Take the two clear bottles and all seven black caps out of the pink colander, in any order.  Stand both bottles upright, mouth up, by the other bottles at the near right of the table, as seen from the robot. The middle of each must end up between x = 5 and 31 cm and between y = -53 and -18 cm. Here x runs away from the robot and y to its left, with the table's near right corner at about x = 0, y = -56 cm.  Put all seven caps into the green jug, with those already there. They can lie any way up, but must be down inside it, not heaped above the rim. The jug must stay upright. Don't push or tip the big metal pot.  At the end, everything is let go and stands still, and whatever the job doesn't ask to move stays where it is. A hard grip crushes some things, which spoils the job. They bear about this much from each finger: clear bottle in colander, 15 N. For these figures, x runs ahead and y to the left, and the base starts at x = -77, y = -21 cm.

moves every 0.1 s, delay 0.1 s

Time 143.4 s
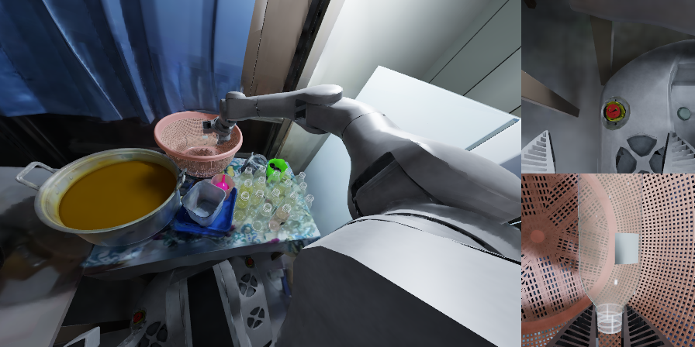C545 R470628431477581554473441576027e556534342 L439689232486594531589499545119e476559144 E470550

R493442499523505518500
R497442495525506519500
R501444489526506519500e529542482
R505450483526505519500e522548479
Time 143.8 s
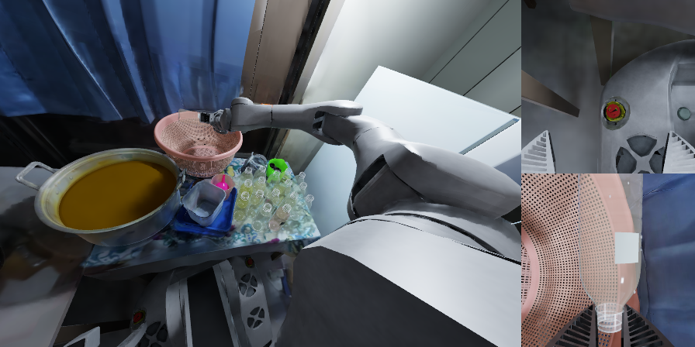C545 R464599433464546581499413549027e569541339 L439689232486594531589499545119e476559144 E470550

R512458473525505518500
R516457467525506518500
R517471467519504513500
R516485469513503508500e511537473
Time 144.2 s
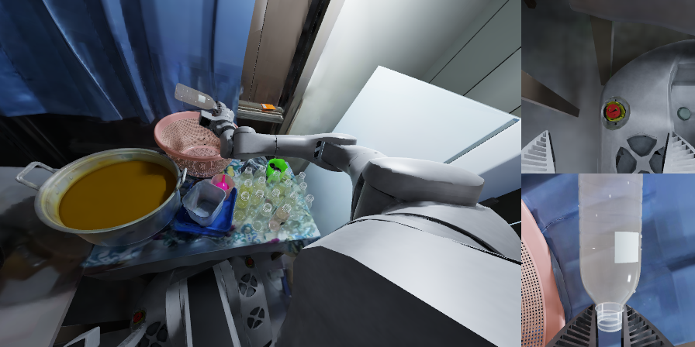C545 R469575424464502593527404512027e576558330 L439689232486594531589499545119e476559144 E470550

R520484469512503507500e513542465
R524495462510502506500
R530502454509502505500
R536499450509503504500e527535446
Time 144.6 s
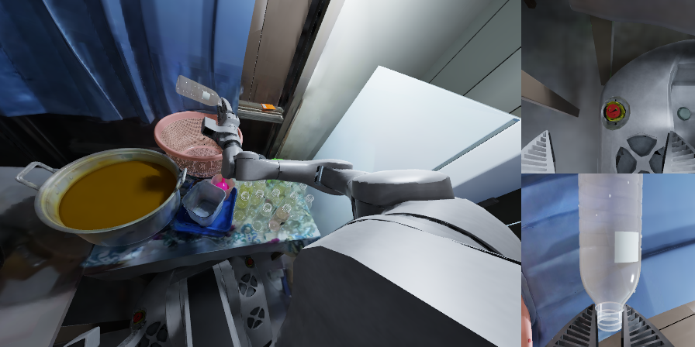C545 R477563412469478592538408491027e581572317 L439689232486594531589499545119e476559144 E470550

R541508445507502502500
R542512443506502500500
R543511444505502498500
R543513445504502497500
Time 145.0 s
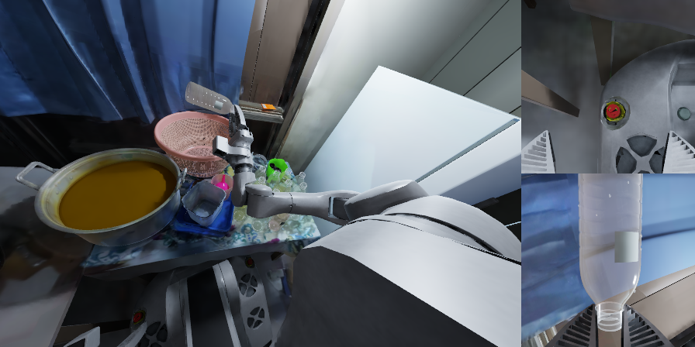C545 R494560391473464589541412476027e594581296 L439689232486594531589499545119e476559144 E470550

R540514449503501496500
R536517452501500495500
R534516455501500494500
R533517457501501494500e529481444
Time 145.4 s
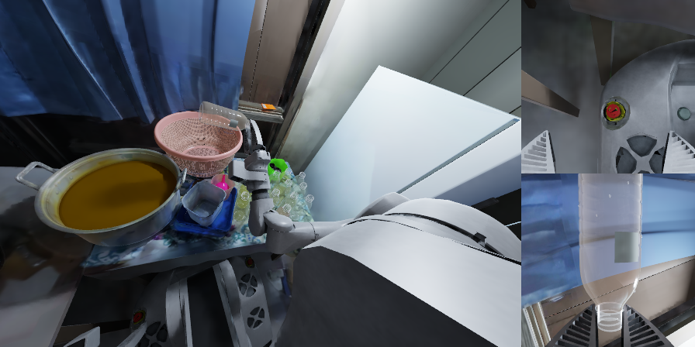C545 R510561372473458587536412469027e608579276 L439689232486594531589499545119e476559144 E470550

R531518460500501493500e525478445
R529522462498501492500
R528521462499500491500
R528516463500500491500e516468446
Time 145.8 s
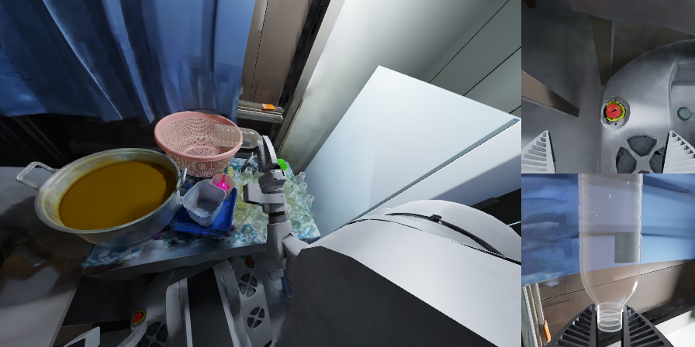C545 R523563357471457586526410464027e618569256 L439689232486594531589499545119e476559144 E470550

R529521462499501489500e512464442
R531525461498502488500
R534525459499502485500
R536522457500502482500e494450434
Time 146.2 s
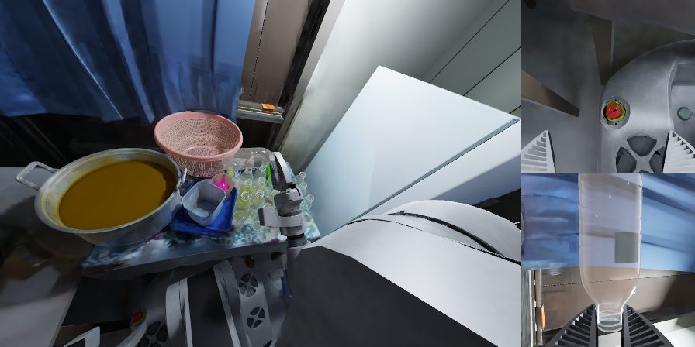C545 R534567343465459584511409461027e622555235 L439689232486594531589499545119e476559144 E470550

R541529452499503476500
R547534449499504471500
R546532451500504467500e476444448
R546533455500506466500
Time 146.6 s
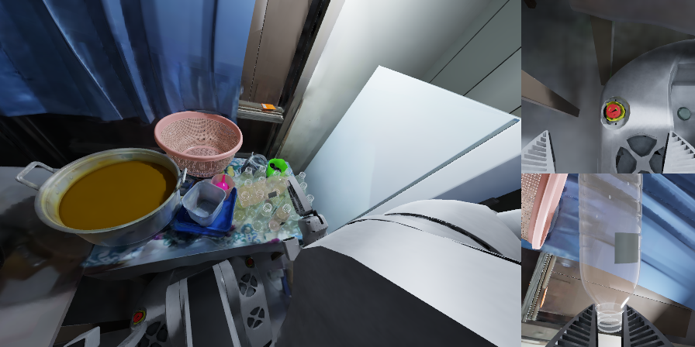C545 R549576324454470584478413456027e618536212 L439689232486594531589499545119e476559144 E470550

R542528463502505464500
R538526469503505464500
R536524477504505465500
R535523484506504465500
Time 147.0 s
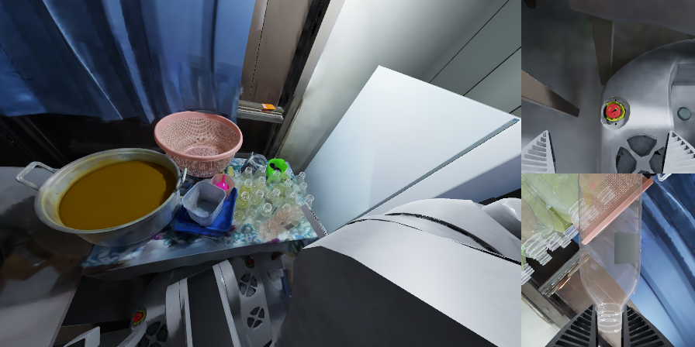C545 R564586310450491586436437456027e613522204 L439689232486594531589499545119e476559144 E470550

R534520497509503466500
R535519508512502467500
R530521526514501474500e477547487
R525524539514500480500e479566496
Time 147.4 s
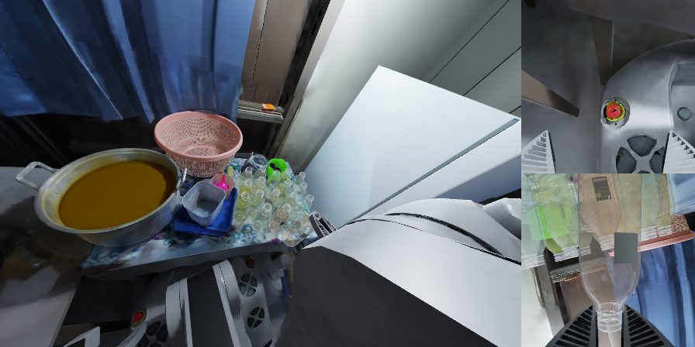C545 R576594311449502586415482450027e608525200 L439689232486594531589499545119e476559144 E470550

R513525533509500490500
R504522523505500497500
R499513511
R498504504e494509499
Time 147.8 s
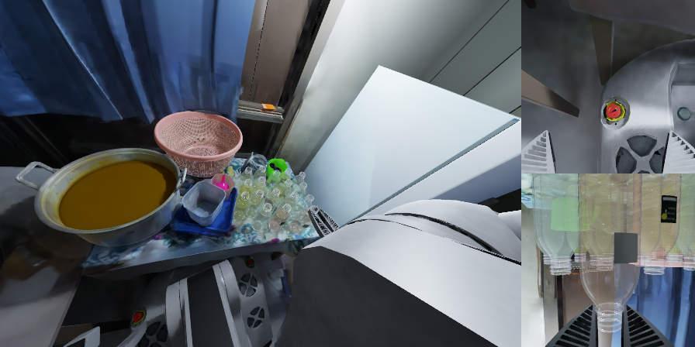C545 R581602321449499586414500449027e603543200 L439689232486594531589499545119e476559144 E470550

R498501500e494503497
hold
R498501500
R499501500
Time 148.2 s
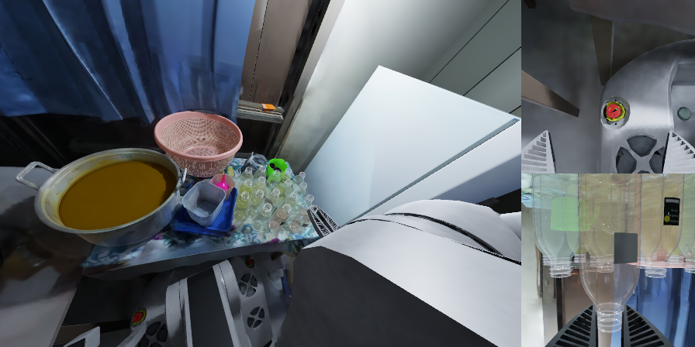C545 R581603322449499586414500449027e602545200 L439689232486594531589499545119e476559144 E470550

hold
hold
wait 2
R498506505
R496511511
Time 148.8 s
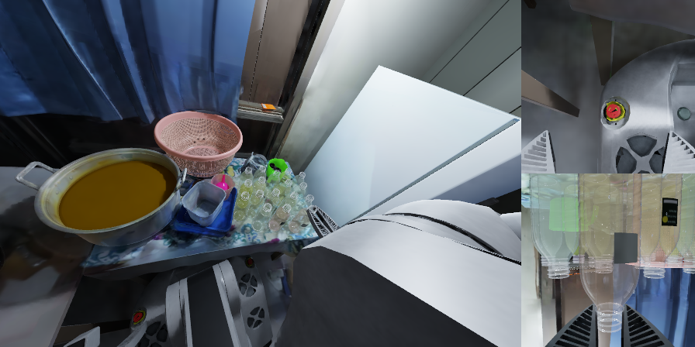C545 R580603322448499586414500448027e602546201 L439689232486594531589499545119e476559144 E470550

R495516514499501499500
R495519514
R498515509
R499511505e492515503
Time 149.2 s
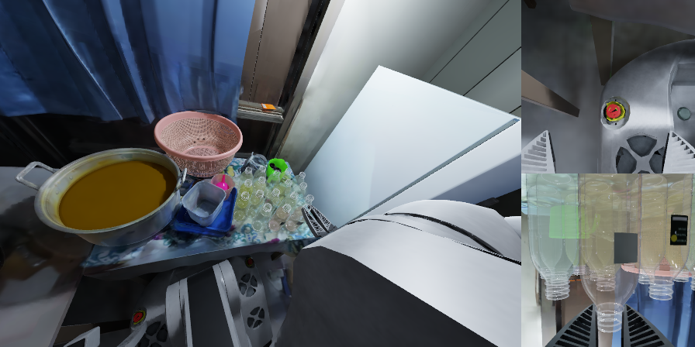C545 R578609327449500586414500449027e601551202 L439689232486594531589499545119e476559144 E470550

R498509501e492512501
R500509501
R500506500500500500514
R499502500500499500514
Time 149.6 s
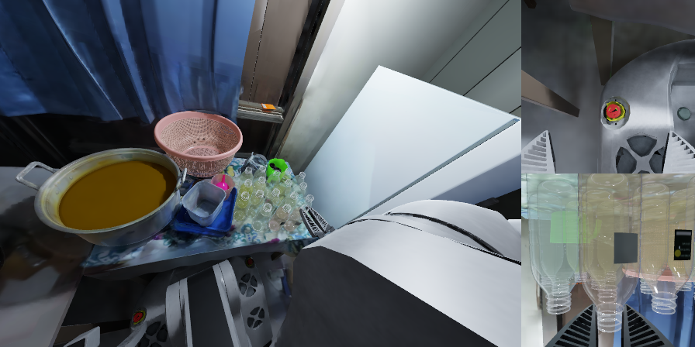C545 R578613328449500586414500449029e599555203 L439689232486594531589499545119e476559144 E470550

R499500499500499500509
hold
hold
hold
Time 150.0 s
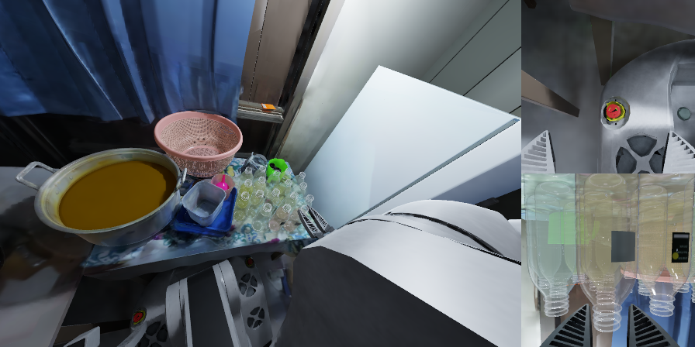C545 R578613328448500586414500448040e599555203 L439689232486594531589499545119e476559144 E470550

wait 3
R502493497
R504485494
R507471487
R510461483
R512457480
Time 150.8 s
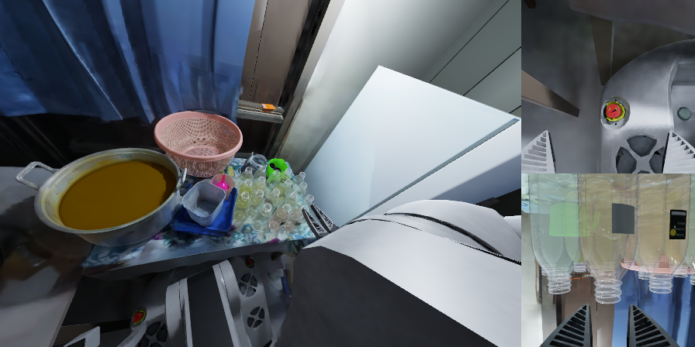C545 R580605325449500586414499449040e601548201 L439689232486594531589499545119e476559144 E470550

R512457479
R509468483
R506478488
R504488494e496489495
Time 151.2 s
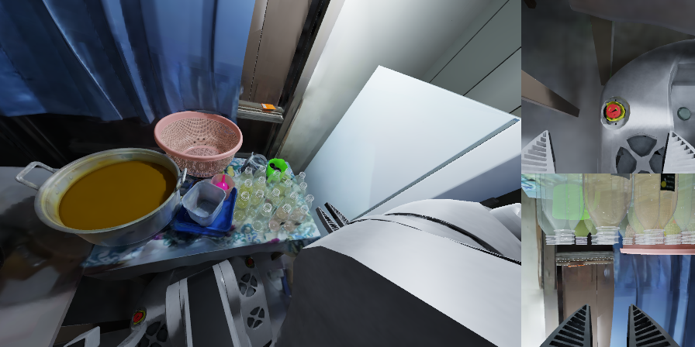C545 R584590318448500586414499448040e602533197 L439689232486594531589499545119e476559144 E470550

R502496498e496497497
hold
hold
hold
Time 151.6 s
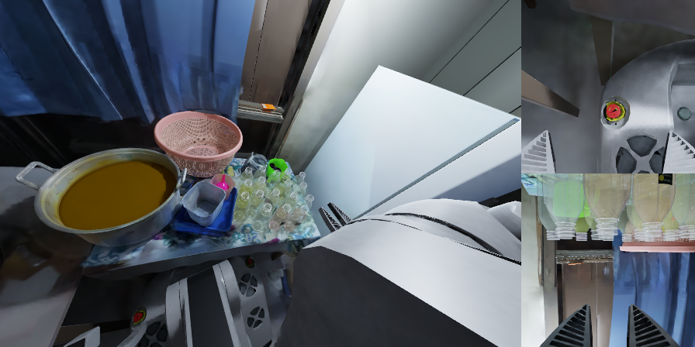C545 R584588317448500586414500448040e602530196 L439689232486594531589499545119e476559144 E470550

hold
hold
hold
hold
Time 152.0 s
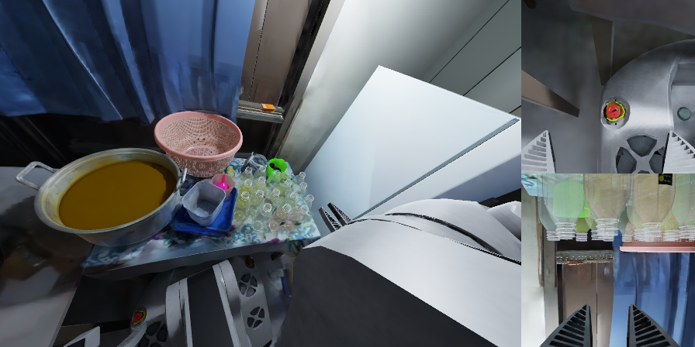C545 R584588317448501586414500448040e602530196 L439689232486594531589499545119e476559144 E470550

hold
hold
hold
hold
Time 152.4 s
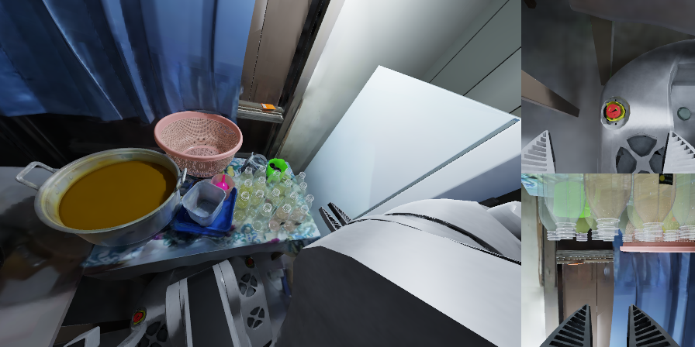C545 R584588317448500586414500448040e602530196 L439689232486594531589499545119e476559144 E470550

hold
hold
hold
hold
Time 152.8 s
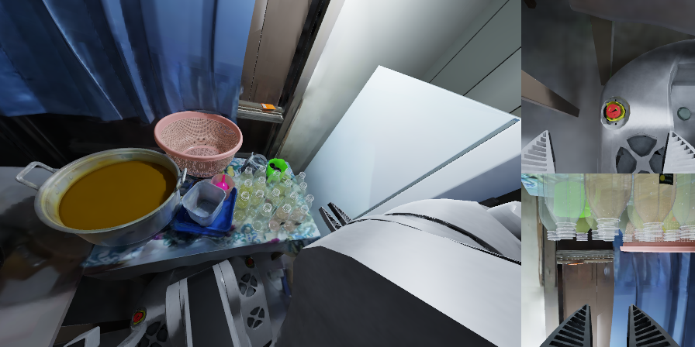C545 R584588317448500586414500448040e602530196 L439689232486594531589499545119e476559144 E470550

done
